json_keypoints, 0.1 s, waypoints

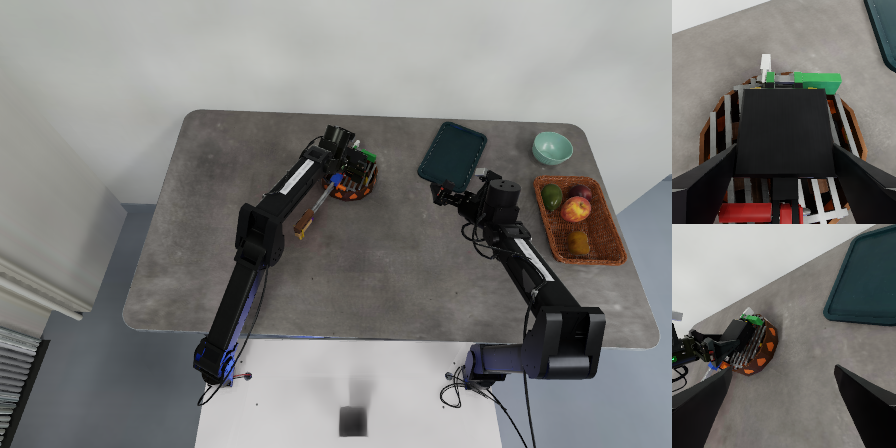R 417 -243 188, 78 38 -50, 4 -82 -57, 88. L 578 4 91, 56 -33 -76, -50 -87 0, 76. Camera -126 47 979, 49 -1 -87, 1 -100 2
{"right": {"points": [324.0, -288.4, 248.4, 415.3, -198.4, 218.9, 419.6, -287.0, 158.1]}, "left": {"points": [510.0, 43.2, 182.4, 553.8, -37.4, 91.5, 601.3, 45.9, 91.1]}}

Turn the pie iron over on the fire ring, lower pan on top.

{"right": {"points": [324.8, -289.3, 249.1, 415.4, -198.6, 219.4, 420.1, -287.1, 158.4]}, "left": {"points": [511.1, 42.8, 183.5, 550.9, -42.5, 91.6, 604.2, 51.0, 90.9]}}
